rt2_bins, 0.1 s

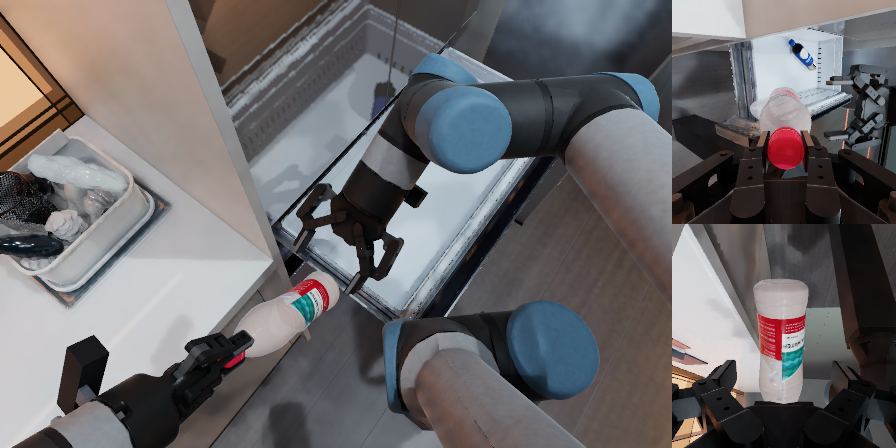R 289 -159 495, 4 79 -62, -100 5 -1, 85. L 298 -2 530, -4 -76 -65, -4 -65 76, 27. Camera 146 -20 1057, 28 -33 -90, -78 -62 -2

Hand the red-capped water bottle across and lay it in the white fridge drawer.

0 128 130 125 129 128 127 0 128 128 128 128 128 128 254
